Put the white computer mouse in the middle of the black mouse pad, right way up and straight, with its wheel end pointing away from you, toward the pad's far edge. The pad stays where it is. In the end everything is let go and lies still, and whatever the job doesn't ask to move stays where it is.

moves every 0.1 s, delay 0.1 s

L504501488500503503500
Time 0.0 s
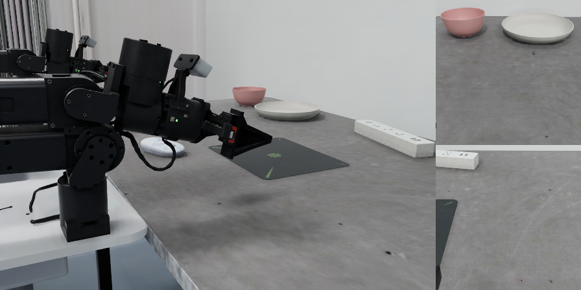C516 R516537406588527539541496409089 L441533543587520546547500411090

L507501476500506507500
L509502467501510511500
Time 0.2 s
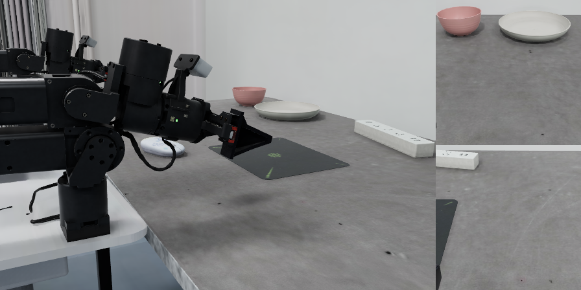C516 R516537406588527539541496409089 L442533540588522543544502410090

L508504467501511514500
L505503480501506510500
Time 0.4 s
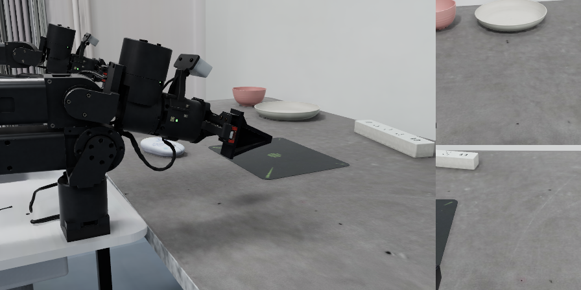C516 R516537406588527539541496409089 L444533533589529535536505407090

L505503482501507509500
L506504477501510511500
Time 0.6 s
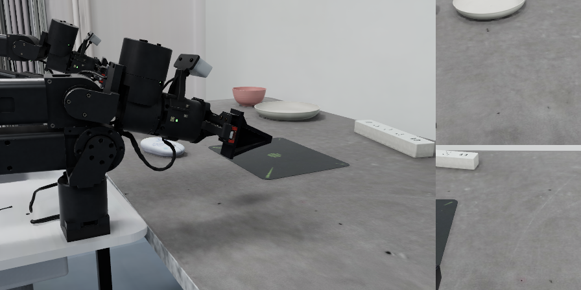C516 R516537406588527539541496409089 L446534529588535531530508405090

L508504470501515513500
L508504470501515513500
